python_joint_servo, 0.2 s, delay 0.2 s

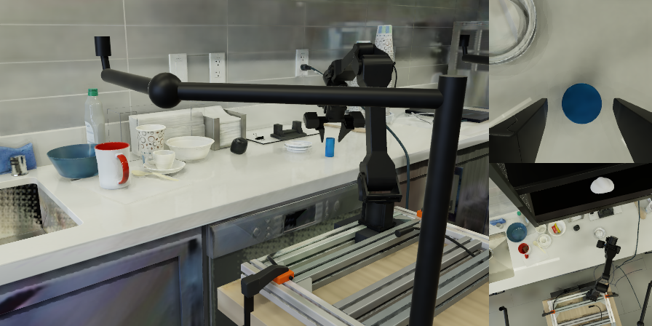R joints -33 109 88 -48 0 0, 371 -243 59, 31 -21 -93, -55 -84 0, 52. Camera -594 855 397, 76 -59 -28, -61 -79 0
arm.servo_j([-0.579, 1.895, 1.539, -0.833, 0.003, -0.001])
arm.gripper.move(0.052)

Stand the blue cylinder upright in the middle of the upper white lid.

arm.servo_j([-0.577, 1.910, 1.529, -0.811, 0.004, -0.001])
